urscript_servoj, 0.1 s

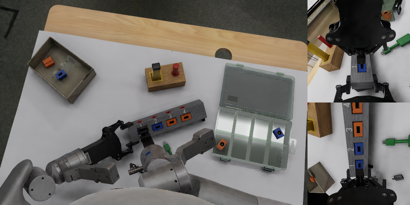R joints 19 19 -78 -112 105 -52 -69, 264 64 76, 44 25 -86, -75 -42 -50, 0. L joints 36 20 6 -96 30 -32 -23, 265 104 42, 63 -69 -36, -75 -42 -50, 44. Camera 134 17 944, 24 4 -97, 18 -98 0
servoj([0.3305, 0.3359, -1.3598, -1.9586, 1.8404, -0.9030, -1.2130]) # right
rq_move(255) # right
servoj([0.6216, 0.3432, 0.1000, -1.6728, 0.5286, -0.5542, -0.3959]) # left
rq_move(96) # left

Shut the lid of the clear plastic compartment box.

servoj([0.3210, 0.3339, -1.3538, -1.9593, 1.8326, -0.8996, -1.2182]) # right
rq_move(255) # left
